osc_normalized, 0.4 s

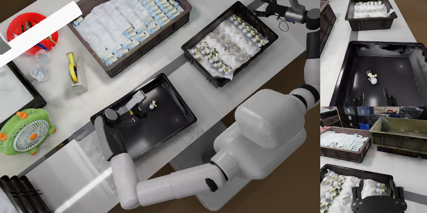R 439 -520 267, 88 22 -42, 24 -97 1, 70. L 426 221 103, -1 -65 -76, -100 2 -1, 53. Camera 105 368 1387, 21 -16 -96, -62 -78 0

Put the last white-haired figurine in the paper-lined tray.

[0.000, 0.000, 0.000, 0.000, 0.000, 0.000, -1.00, -0.002, -0.045, -0.106, 0.010, 0.002, -0.012, -0.55]
